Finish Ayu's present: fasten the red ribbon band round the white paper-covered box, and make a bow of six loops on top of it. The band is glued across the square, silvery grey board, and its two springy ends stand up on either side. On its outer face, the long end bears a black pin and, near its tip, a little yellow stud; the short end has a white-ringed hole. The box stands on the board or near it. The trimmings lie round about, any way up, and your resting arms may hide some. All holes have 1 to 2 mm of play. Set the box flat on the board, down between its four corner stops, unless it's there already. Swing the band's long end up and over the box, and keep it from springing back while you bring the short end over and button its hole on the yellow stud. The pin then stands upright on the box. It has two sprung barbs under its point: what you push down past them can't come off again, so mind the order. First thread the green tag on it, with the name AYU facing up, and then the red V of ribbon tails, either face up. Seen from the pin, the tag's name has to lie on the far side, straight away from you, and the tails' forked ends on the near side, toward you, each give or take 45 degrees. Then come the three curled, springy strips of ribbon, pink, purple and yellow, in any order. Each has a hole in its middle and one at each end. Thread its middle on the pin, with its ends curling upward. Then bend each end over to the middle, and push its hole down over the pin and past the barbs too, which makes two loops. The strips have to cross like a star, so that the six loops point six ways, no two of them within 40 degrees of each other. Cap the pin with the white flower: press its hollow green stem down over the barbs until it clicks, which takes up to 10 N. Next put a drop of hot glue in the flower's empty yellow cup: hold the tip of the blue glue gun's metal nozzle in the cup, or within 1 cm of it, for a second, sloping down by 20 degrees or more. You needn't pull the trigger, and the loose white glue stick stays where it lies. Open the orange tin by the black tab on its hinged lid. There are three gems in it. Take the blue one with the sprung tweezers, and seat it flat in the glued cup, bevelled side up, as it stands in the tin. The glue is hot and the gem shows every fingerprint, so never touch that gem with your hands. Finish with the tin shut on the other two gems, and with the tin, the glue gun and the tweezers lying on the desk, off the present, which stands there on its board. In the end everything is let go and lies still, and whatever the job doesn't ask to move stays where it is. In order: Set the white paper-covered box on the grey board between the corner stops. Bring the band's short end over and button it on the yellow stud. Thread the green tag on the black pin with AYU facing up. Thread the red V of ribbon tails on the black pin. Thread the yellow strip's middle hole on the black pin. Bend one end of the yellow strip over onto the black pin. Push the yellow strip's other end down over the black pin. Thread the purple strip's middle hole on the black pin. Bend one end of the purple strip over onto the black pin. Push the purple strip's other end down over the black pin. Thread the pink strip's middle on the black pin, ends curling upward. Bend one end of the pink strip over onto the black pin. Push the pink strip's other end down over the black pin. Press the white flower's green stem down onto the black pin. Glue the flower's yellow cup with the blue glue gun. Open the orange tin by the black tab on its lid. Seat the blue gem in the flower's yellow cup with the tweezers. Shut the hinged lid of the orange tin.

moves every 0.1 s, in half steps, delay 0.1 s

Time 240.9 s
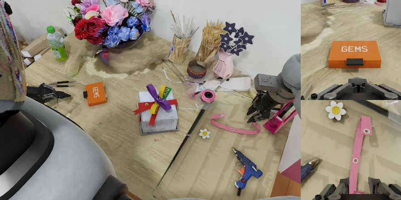C554 R587687359488598515517487598029e583592262 L411706402585547524527500404000e320614318

R504506507495508507500
R503506505495508507500e496492525
R503508505493508508500e495490528
R507508505492508507500
